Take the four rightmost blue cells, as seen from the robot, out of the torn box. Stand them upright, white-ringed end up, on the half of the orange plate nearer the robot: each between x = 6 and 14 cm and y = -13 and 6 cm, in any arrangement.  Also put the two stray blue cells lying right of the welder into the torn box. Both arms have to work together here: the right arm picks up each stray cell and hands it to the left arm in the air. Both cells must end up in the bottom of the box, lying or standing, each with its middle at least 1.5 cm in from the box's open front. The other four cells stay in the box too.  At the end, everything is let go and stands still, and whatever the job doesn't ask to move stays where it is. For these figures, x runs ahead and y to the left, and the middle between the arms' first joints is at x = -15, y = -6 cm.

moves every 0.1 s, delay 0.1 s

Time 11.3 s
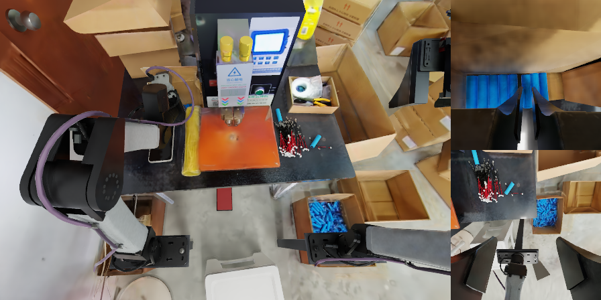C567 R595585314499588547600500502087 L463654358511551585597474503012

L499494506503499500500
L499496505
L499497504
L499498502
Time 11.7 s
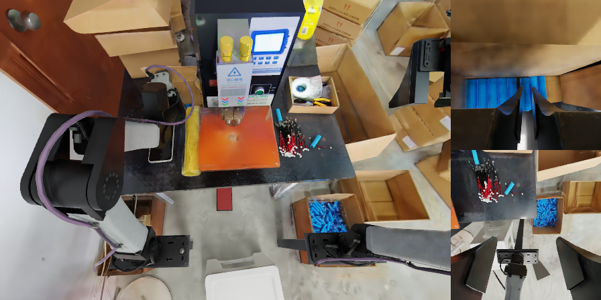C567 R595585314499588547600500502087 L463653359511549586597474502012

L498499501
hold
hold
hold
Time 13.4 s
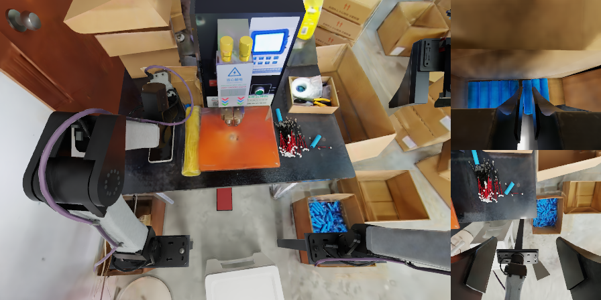C567 R595585314499588547600500502087 L462654360510549587597474503012

L502506487497501500500
L502505488
L502505488
L502505488497500500500
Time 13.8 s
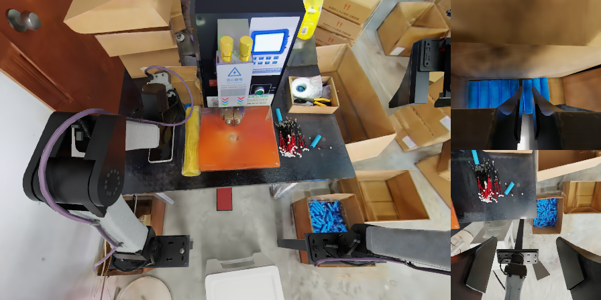C567 R595585314499588547600500502087 L462654360510549587597474503012

L502505488497500500500
L502505489497500500500
L501505490496500501500
L500505493497500501500
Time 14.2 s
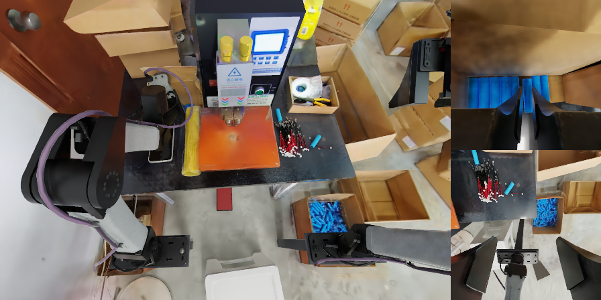C567 R595585314499588547600500502087 L462654358510548587596474503012

L499505494497500501500
L499505495497500501500
L500505496
L500505497
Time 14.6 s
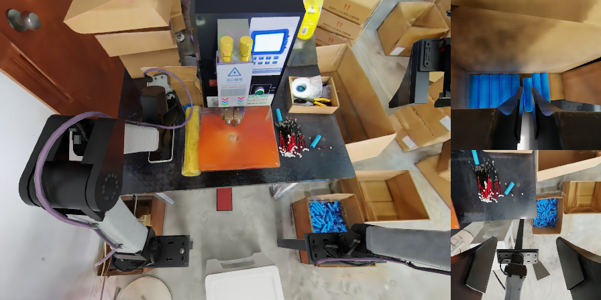C567 R595585314499588547600500502087 L462654357510549586596474503012

L500504498
L500504498
L500504498
L500504498
L500503499
L500503499
L500503499
L500502499
L500502499
L500502499
L499502499
L499502499
L500502499
L500502499
L500502498
L500502497
L500502495
L500502493
L500502491
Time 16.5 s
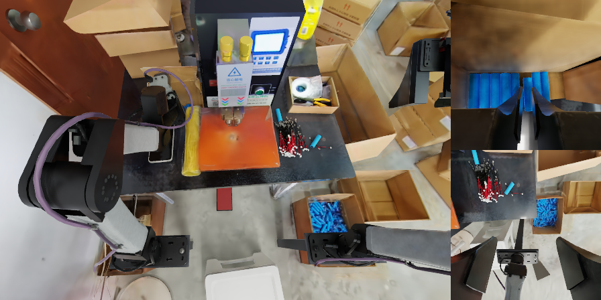C567 R595585314499588547600500502087 L462654357510550586597474504012

L500502490
L500500492
L500497494
L500495494501501500500
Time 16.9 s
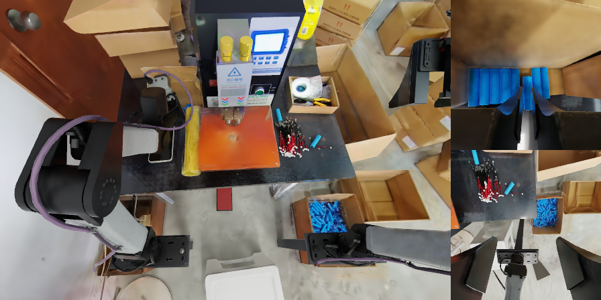C567 R595585314499588547600500502087 L462654355510551585597474504012

L499494494
L500494492
L500494491
L501494491503501499500
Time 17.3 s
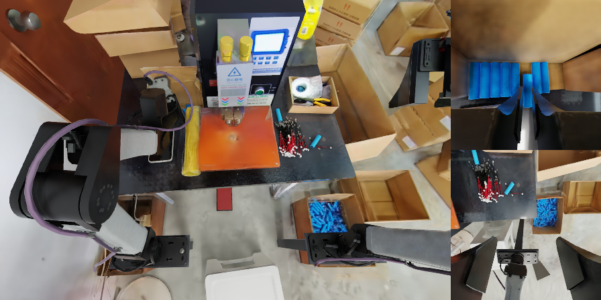C567 R595585314499588547600500502087 L462655352510554584597475504013

L501492494504501499500
L501491498505501499500
L501490500505501499500
L501490502506501499500
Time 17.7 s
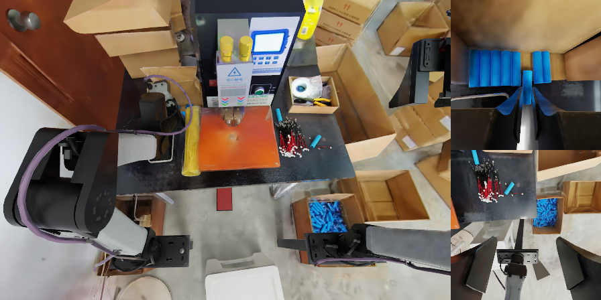C567 R595585314499588547600500502087 L462655349510555583597475505013

L501490503506501499500
L501489504506500499500
L501489505506501499500
L501489505506501499500
L501489505506501499500
L501489506506501499500
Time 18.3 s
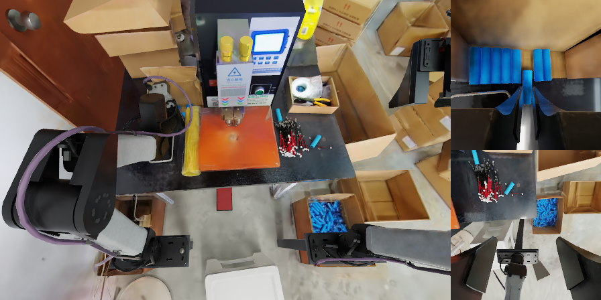C567 R595585314499588547600500502087 L462655348510555583597475505013

L502489507506501499500
L502490507505500499500
L501490507505500500500
L501490507505500500500
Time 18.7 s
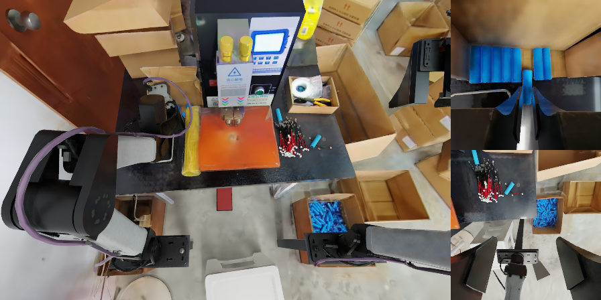C567 R595585314499588547600500502087 L462655348510554583597475504013

L501490507505500500500
L501490507505500500500
L501491506504500500500
L501493505503500500500
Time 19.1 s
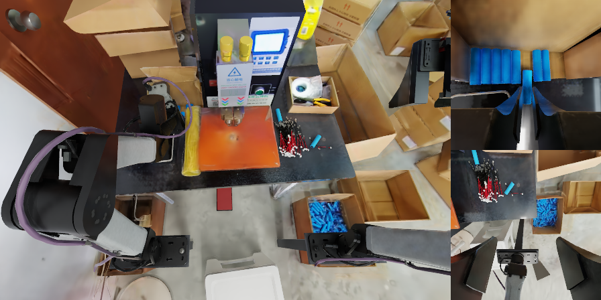C567 R595585314499588547600500502087 L462654349510552585597475504013

L501494504
L501495503
L501496502
L501496502
L500497502
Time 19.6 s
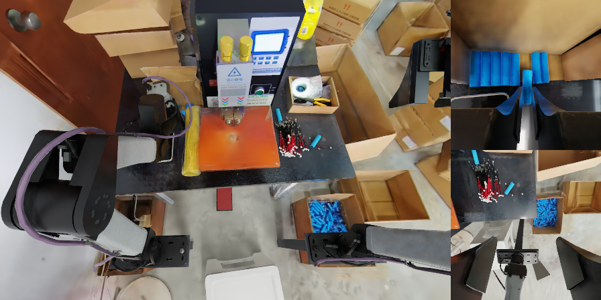C567 R595585314499588547600500502087 L462654349511552585597474503013

L500497502
L500498502
L500498502
L500498502
L500498502
L499498503502500500504
L499497503503500501500
L500499502505500502500
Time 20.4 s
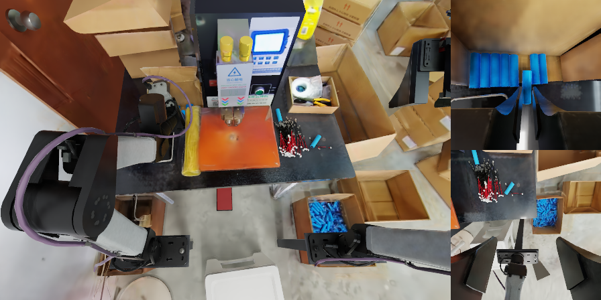C567 R595585314499588547600500502087 L462653350511550586597474503016

L500503499505500503500
L501508495504500504500
L500517489501500504500
L501521488498500503500
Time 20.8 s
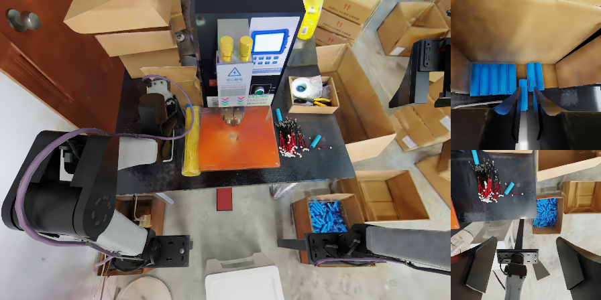C567 R595585314499588547600500502087 L462650352510544589597477500017

L502525488496500502500
L502526488495501501500
L503528487494501500500
L503528487493501500500
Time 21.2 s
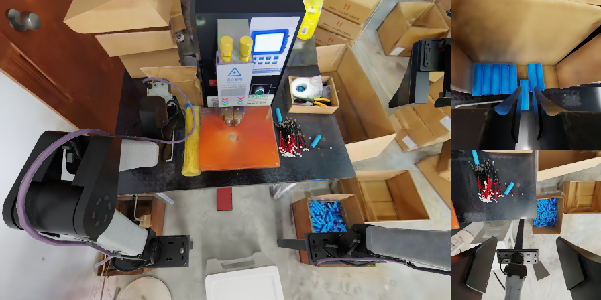C567 R595585314499588547600500502087 L462649351509541591598478500017

L503529487492501500500
L503528487492501500500
L503528487492501500500
L503528487492501500500
L503528487492501500500
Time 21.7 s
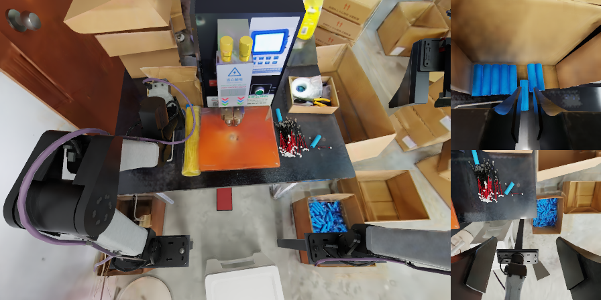C567 R595585314499588547600500502087 L462650351509541591598479500017

L502525488493501500500
L499515492496500500500
L498512494496500500500
L498511494495500500500
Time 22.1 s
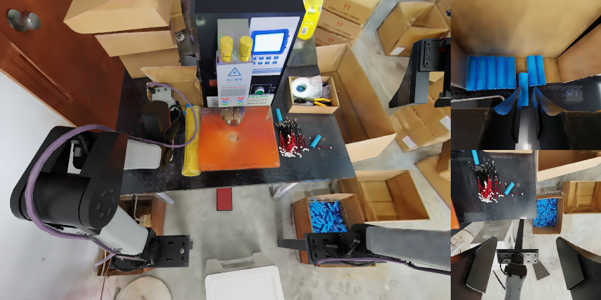C567 R595585314499588547600500502087 L463653350509542590598479500017

L498511494495500500500
L498511494495500500500
L498511494495500500500
L499511494495500500500
L500510494495500500500
L498506495494499501500
L496503496493497501500
L494500495494496501500
L493497494495495501500
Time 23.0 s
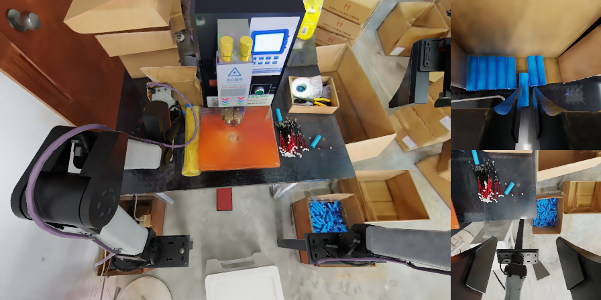C567 R595585314499588547600500502087 L463654350509543590598479500017

L494496494496495500500
L495489498500495500500
L496487501503496500500
L496488502504496501500
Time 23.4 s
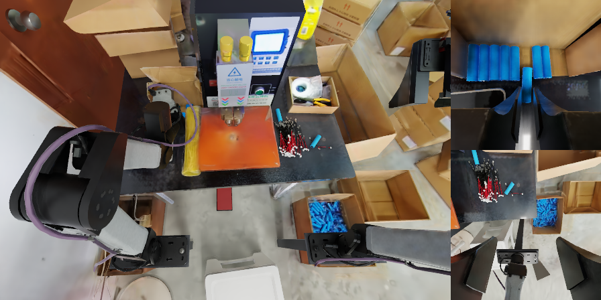C567 R595585314499588547600500502087 L463657347507549587598479503017

L497490503504496501500
L497492503504496501500
L498495503503497500500
L498497502502497500500
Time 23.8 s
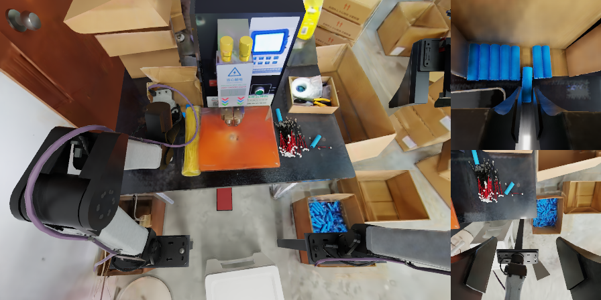C567 R595585314499588547600500502087 L463657347506549587598480504017

L498497502502498500500
L498497503502498500500
L498497503502498500500
L498497502502498500500
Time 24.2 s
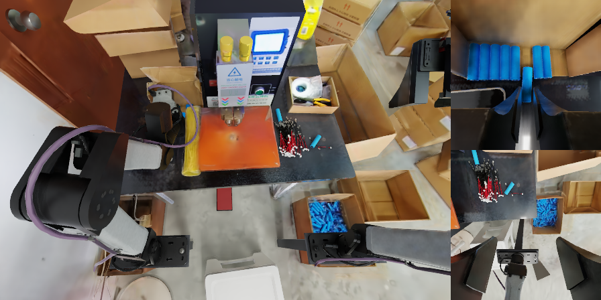C567 R595585314499588547600500502087 L463657347506548587598480504017

L498497502
L498497502
L498497502
L498497502
L498497502
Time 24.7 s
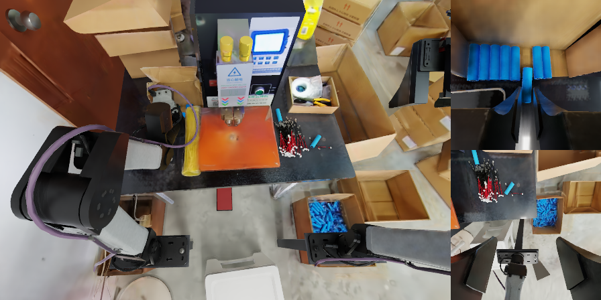C567 R595585314499588547600500502087 L463657347506548587598479505017

L498497502
L498497502
L499498502
L499498501
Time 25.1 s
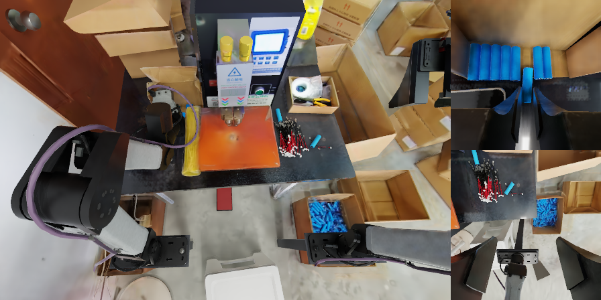C567 R595585314499588547600500502087 L462657347505548588598479506017

L499497501
L500498501
L500498501
L500498501
L500498501
L500498501
L500498501
L500498501
L501498501
L501498501
L501498501
L500498501
L500498501501500500483
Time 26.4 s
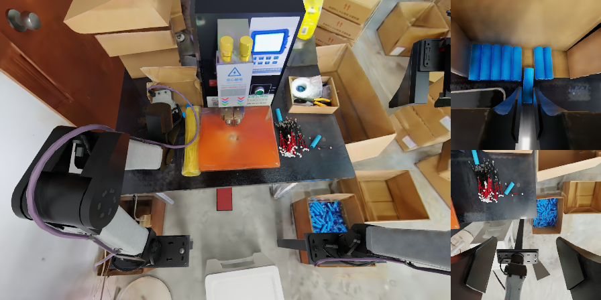C567 R595585314499588547600500502087 L462657347505548588598480506017

L500498501501500500483
L501498501501500500487
L500498501501500500487
L500498501501500500487
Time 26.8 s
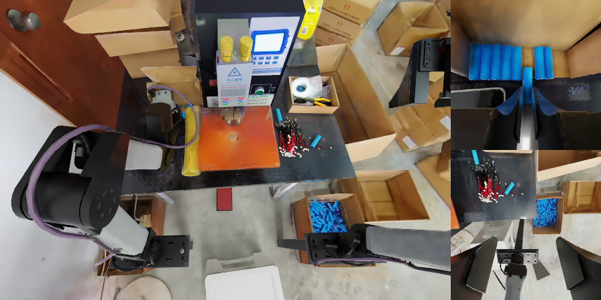C567 R595585314499588547600500502087 L462657347504548588598480506013

L501498501
L501498501
L499496499
L498494496
L493492487496499501490
L488490478492499503490
L482481469483500505490
L476476463475501506490
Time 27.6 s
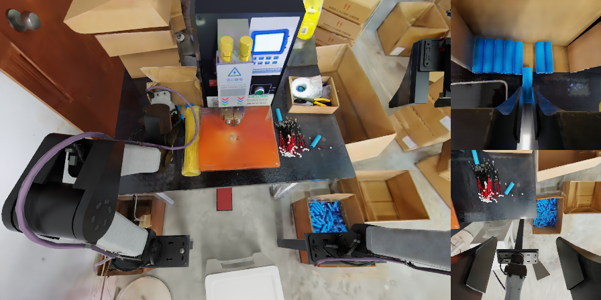C567 R595585314499588547600500502087 L460654343503552586598482507013

L476468460470499506490
L482462458468498506490
L491461447465495505490
L493461436462492505490
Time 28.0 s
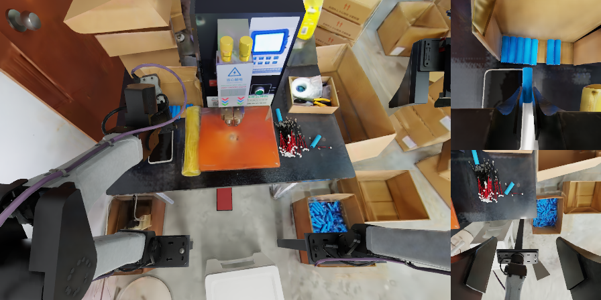C567 R595585314499588547600500502087 L454639338497568573598489514013

L498458429461486503490
L505454426462481501490
L517457428464473495490
L524465431465465490490
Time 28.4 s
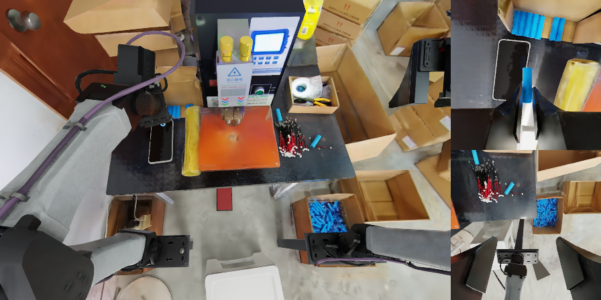C567 R595585314499588547600500502087 L457621327489584553595494529013

L531479434465459485490
L534485436466456482490
L539484440468455480490
L545481445470456477490
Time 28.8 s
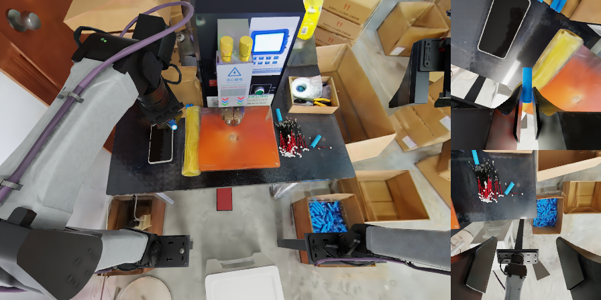C567 R595585314499588547600500502087 L468615317489595528577490563013

L552484453471458472490
L557488460472460468490
L562494469474462463490
L567497477475464460490
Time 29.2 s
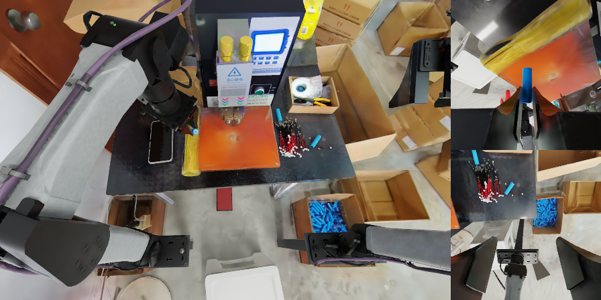C567 R595585314499588547600500502087 L483612310510599511545486588013

L566504479476467459490
L566502484481469458490
L554501485486476467490
L543499486491483474490
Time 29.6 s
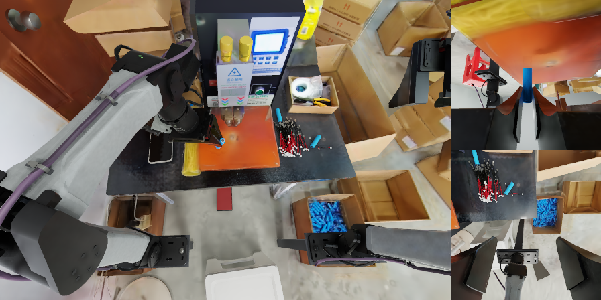C567 R595585314499588547600500502087 L499622305538592499512496599013

L529497488493491484490
L517498486494496490490
L510492488496498493490
L507490488496499494490
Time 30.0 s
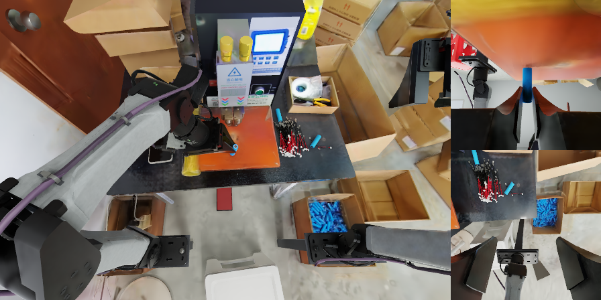C567 R595585314499588547600500502087 L505625304546589499505499600013

L505487487496500494490
L504488486495501495490
L504488486495501495490
L504488486495501495490
